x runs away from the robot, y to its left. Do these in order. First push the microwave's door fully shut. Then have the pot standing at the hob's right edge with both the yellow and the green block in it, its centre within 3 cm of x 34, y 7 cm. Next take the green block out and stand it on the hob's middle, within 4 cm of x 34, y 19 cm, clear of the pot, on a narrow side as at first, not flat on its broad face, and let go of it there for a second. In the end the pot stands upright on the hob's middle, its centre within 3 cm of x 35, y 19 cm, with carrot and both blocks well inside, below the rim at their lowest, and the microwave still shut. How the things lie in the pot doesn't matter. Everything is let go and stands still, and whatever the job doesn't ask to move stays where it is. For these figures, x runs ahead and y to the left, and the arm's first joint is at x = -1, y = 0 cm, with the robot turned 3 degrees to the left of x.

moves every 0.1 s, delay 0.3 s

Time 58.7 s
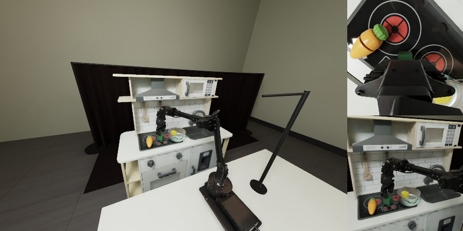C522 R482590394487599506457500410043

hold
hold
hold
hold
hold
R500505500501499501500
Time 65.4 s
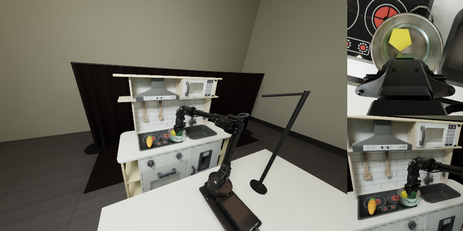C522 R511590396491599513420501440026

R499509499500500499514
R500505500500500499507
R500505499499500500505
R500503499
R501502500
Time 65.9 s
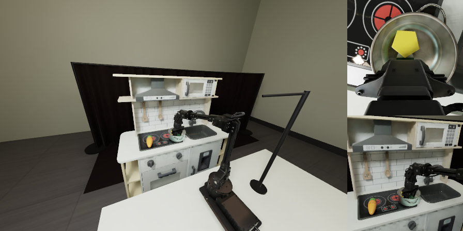C522 R509596396492599512420501440031

R501502500
R501503500
R500500499
R499496499500500501500
R500496500
R500499499
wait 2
R500489499
R500477499501499500500
R498466499502500500500
R497459498
R477471493500506500505
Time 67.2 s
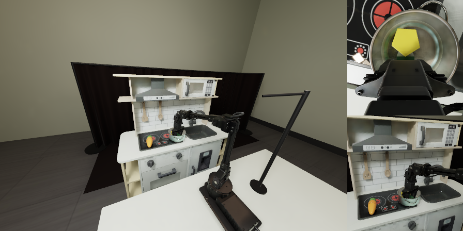C522 R509595395493599510420501440033

R460487489499512499505
R446499483498511498508
R441506481497511497506
R441507480498512497508
R443507480498512497505
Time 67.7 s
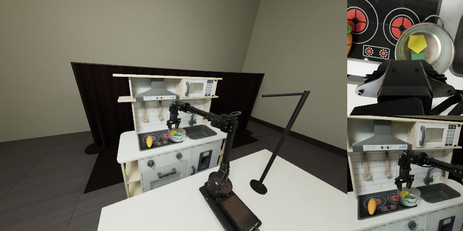C522 R499580393493599511412500452038

R449508481498510498506
R455509484498509498500
R467518489499506498500
R476527494500503500500
R489520496
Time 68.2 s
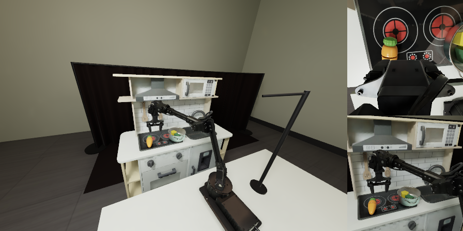C522 R473580384497600509403500474048

R498509498
R501503499
R501500501499500500500
R501499501
hold
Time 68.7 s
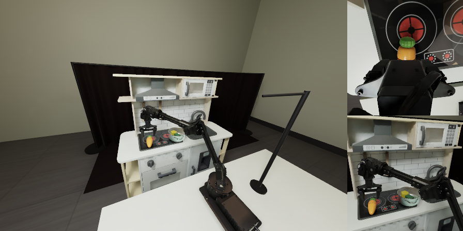C522 R466587382499600508402500478049

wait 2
R502507504501501501500
R503513506502502501500
R504520506
R504522506
R504519505
R503514505
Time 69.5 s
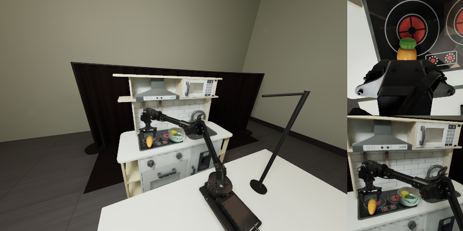C522 R466592382498600508403500478049

R501507502499501500488
R500502500499500500488
R501501501499500499460
R501500501500501500461
R501501501500501500463
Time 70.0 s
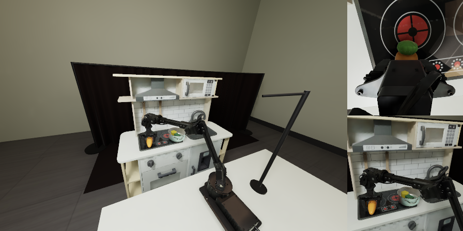C522 R466598382498600508403500478042

R501500501500500500463
R501500502500500500463
R502488504501501500490
R504476505501502500490
R504468506501501500490
R504466506500500499490
R521466511499497500490
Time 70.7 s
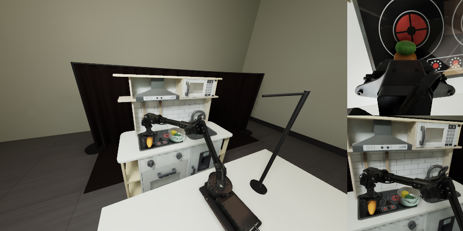C522 R467597382499600507402501478037

R539467515498494501490
R552478524500494503490
R556488530502494505490
R558497531502494504490
R560498529502494502490
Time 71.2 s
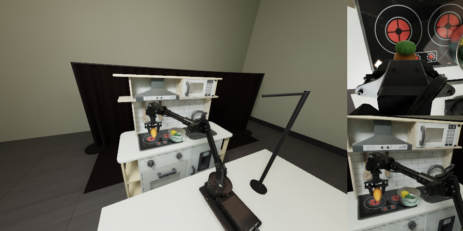C522 R476582386500600506404501471037

R556497527502495502490
R551497524501497502490
R541498519501498501490
R534500516501498501490
R523499511
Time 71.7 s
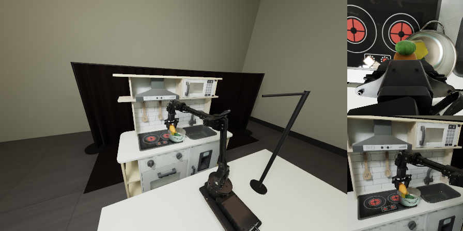C522 R501581398496600506410499456037

R517499508501500501490
R509500505501500499490
R504500503
R502499502
R502500501
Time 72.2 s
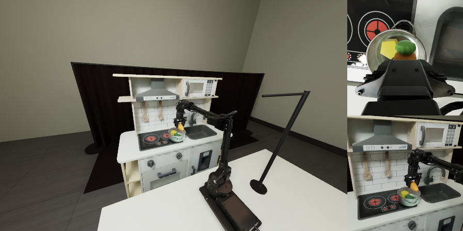C522 R513582404496600506412499452037

hold
hold
R502500501
R502500501
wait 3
R501506501
R501513501500500501490
R501522500
R501526500
R501522500498500500490
R500517500
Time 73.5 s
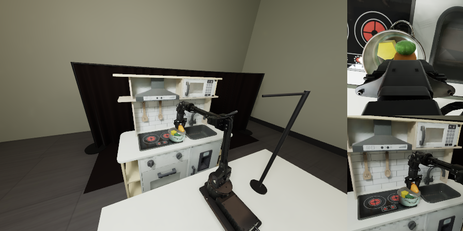C522 R513585404495600507412499452037

R500510500499500499514
R500505500499500499505
R500504500
R499505499
R499505499
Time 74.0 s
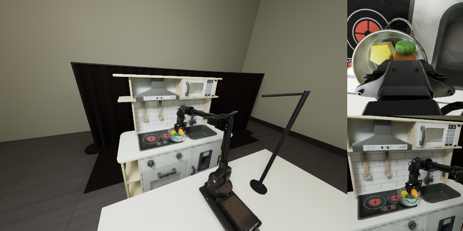C522 R514591405495600508412499453041

R499504499
R499504499
R499502499
R499499499499499499500
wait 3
R499502499
R499502499
hold
hold
R500502499
R500502499
hold
R500490499
R500479499499500501500
R488473491502494502495
R476471482504489503495
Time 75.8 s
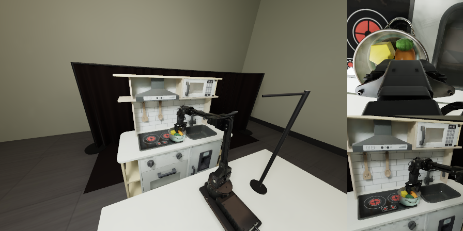C522 R514591404495600506412499453042

R468483473504483504487
R463494469505479505489
R468499472504481504487
R472500474503484503492
R483502483502490503495
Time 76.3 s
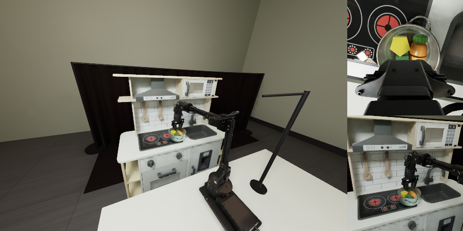C522 R507583398493599508419499441031

R490505490502494503500
R497504497500498501500
R500501500500500499500
hold
R498499499
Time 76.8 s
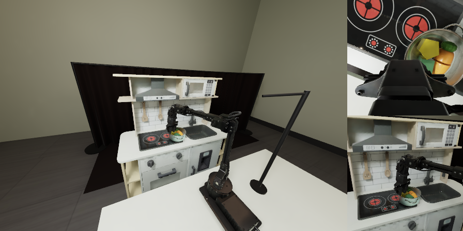C522 R499585391490599510431500428020

R498498499
R499498499
R499499499
R499499499
R499498499
R499499499
R499499499
R499499499
R499498499
R499498499
R499499499
R499499499
R499499499
R499499499
R499498499
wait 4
R498506498500499501500
R496513497499499502500
R497521498
R499527500499499499500
R499521499
R499516499
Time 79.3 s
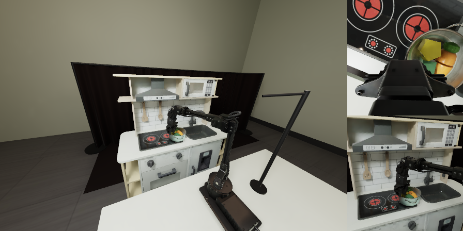C522 R499588391488599510431499428020

R501506500500500500487
R503501501501500500487
R502499501501500500486
R501500501501500500491
R500502500500500500492
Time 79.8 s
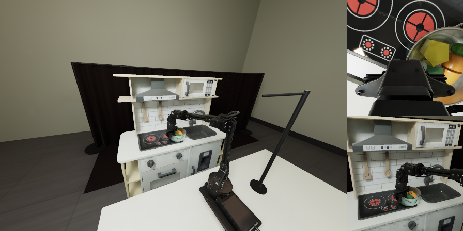C522 R499594391489599509431499428011

R501503500500500500493
R500502500
R499491499
R498480498499499501493
R499476497
R498474499
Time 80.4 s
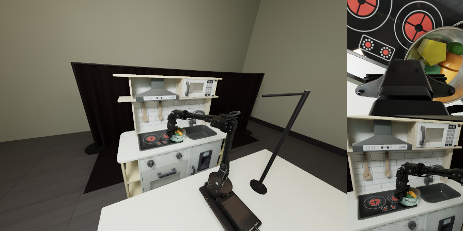C522 R499594391489599511431500428007

R499479500
R498484500502499502493
R500493502502500501493
R501501504
R500500503
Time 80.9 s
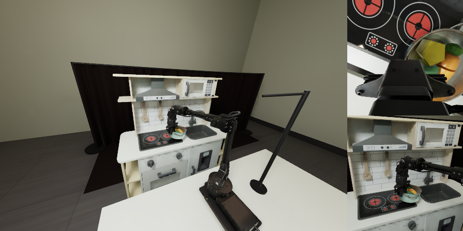C522 R499587390491599507431499428007

hold
R500498501
hold
R500498502
R500498502
R500498502
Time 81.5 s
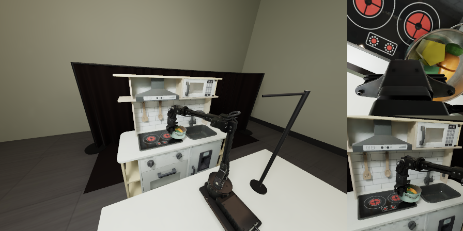C522 R499587390491599507431499428007

R500498501
R500498501
R500498501
R500498501
R500498502
R500498502
R500498501
hold
R500498501
R500498501
R500498501
R500498501
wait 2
R491500498500500499494
R483502497
R470502495
R461502494501499498494
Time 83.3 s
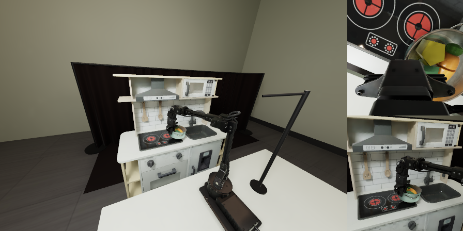C522 R499587390491599507431499427007

R457503492500499497494
R454504490
R459511491
R464516492
R478524494
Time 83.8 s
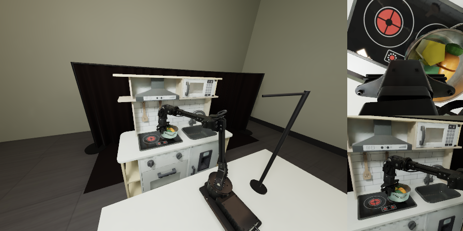C522 R483586389490599509431500427007

R489529496500499499494
R496523498
R499517498
R500513498499501498514
R500511498499501497512
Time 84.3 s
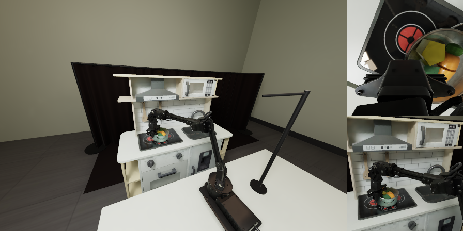C522 R471592387489599511433501426007

R501510498498501497509
R500506498
R500506498
R501506498
R501502498499501499500
